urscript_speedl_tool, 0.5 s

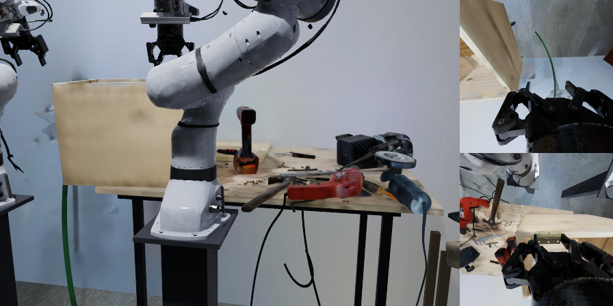R -173 43 1315, -1 100 5, -100 -1 7, 64. L -678 15 1524, 9 89 44, -98 0 20, 88. Camera 389, 0 21 98, 100 0 0

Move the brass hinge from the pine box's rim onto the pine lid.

speedl(in_tool([-0.012, -0.022, -0.035, 0.02, 0.01, 0.00]), a=5) # right
rq_move(184) # right
speedl(in_tool([0.000, 0.000, 0.000, 0.00, 0.00, 0.00]), a=5) # left
rq_move(0) # left
